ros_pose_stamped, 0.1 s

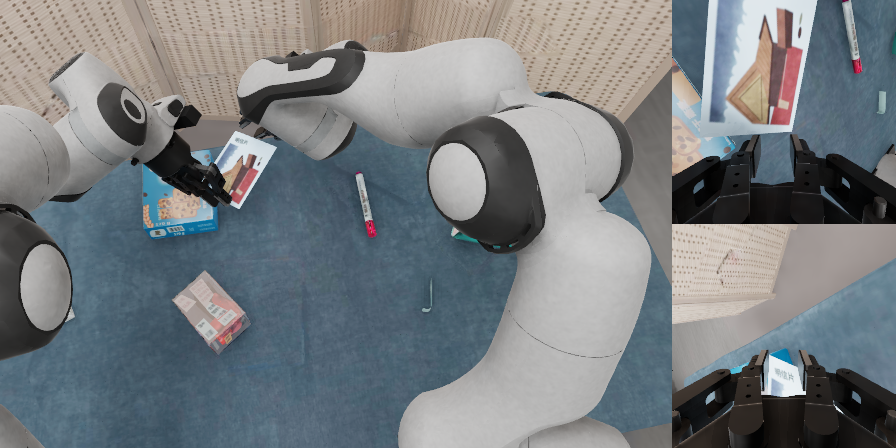R 657 -17 124, 31 55 -77, -39 -67 -64, 28. L 520 73 115, -30 -47 -83, -40 -73 55, 28. Camera 9 -48 999, 42 -9 -90, -20 -98 0
right_pose: {position: {x: 0.6568, y: -0.0170, z: 0.1242}, orientation: {x: -0.909, y: 0.243, z: -0.084, w: 0.328}}
right_gripper: {position: 0.0277}
left_pose: {position: {x: 0.5200, y: 0.0726, z: 0.1152}, orientation: {x: 0.925, y: -0.244, z: -0.091, w: 0.275}}
left_gripper: {position: 0.0278}

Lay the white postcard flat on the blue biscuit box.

right_pose: {position: {x: 0.6629, y: 0.0399, z: 0.1152}, orientation: {x: -0.908, y: 0.242, z: -0.085, w: 0.330}}
right_gripper: {position: 0.0278}
left_pose: {position: {x: 0.5199, y: 0.1079, z: 0.1202}, orientation: {x: 0.921, y: -0.257, z: -0.078, w: 0.283}}
